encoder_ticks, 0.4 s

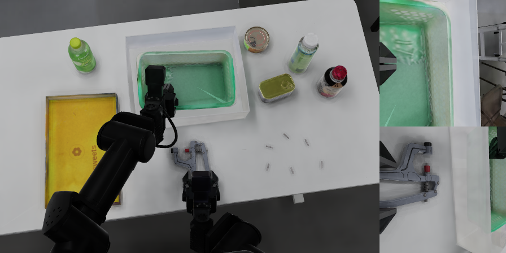R joints -2 -13 51 -88 -39 11 -54, 378 -22 20, 77 -4 -64, -5 -100 0, 54. L joints -43 8 -52 -49 57 25 19, 627 54 62, 68 -20 -71, -18 -98 10, 3. Camera 144 24 1368, 27 -2 -96, -7 -100 0
2030,1903,2633,1042,1601,2173,1433,54,1554,2139,1458,1494,2693,2337,2268,3

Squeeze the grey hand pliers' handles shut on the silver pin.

2031,1902,2632,1041,1599,2171,1436,67,1553,2138,1458,1496,2693,2337,2268,20
